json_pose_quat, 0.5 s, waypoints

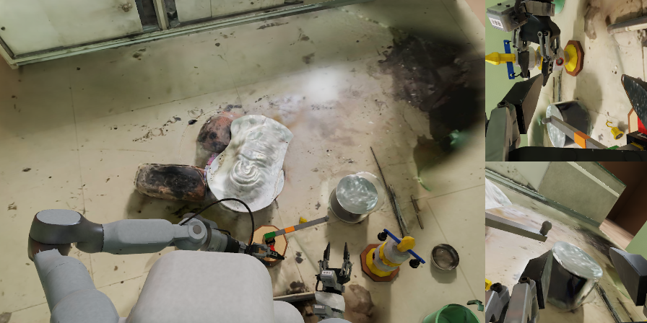R 342 -344 219, 99 -15 -4, -11 -84 53, 54. L 275 -144 235, -10 -88 -47, -10 48 -87, 70. Camera -7 -37 1476, 45 1 -89, 5 -100 2
{"right": {"position": [0.342, -0.344, 0.219], "rotation": [0.242, 0.706, 0.144, 0.650], "gripper": 0.054}, "left": {"position": [0.275, -0.144, 0.235], "rotation": [0.067, 0.016, -0.858, 0.509], "gripper": 0.070}}

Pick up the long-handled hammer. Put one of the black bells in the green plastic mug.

{"right": {"position": [0.357, -0.389, 0.246], "rotation": [0.216, 0.806, -0.112, 0.539], "gripper": 0.055}, "left": {"position": [0.233, -0.144, 0.189], "rotation": [0.135, 0.297, -0.805, 0.496]}}
